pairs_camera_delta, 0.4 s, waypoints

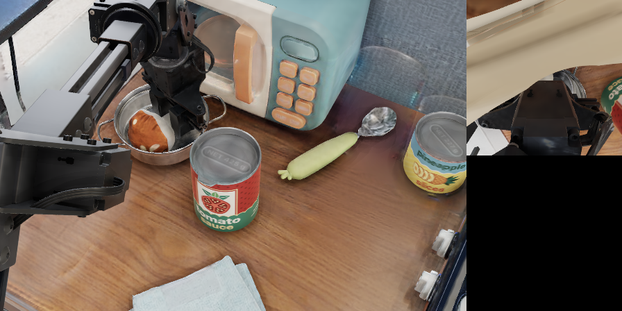R -62 -40 660, 2 60 80, 65 60 -46, 22. Camera 520, 0 -61 -79

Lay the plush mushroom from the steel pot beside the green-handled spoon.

position x=+0 y=-27 z=-41 rotation rx=+1.1 ry=+0.4 rz=-0.2 grip=-7
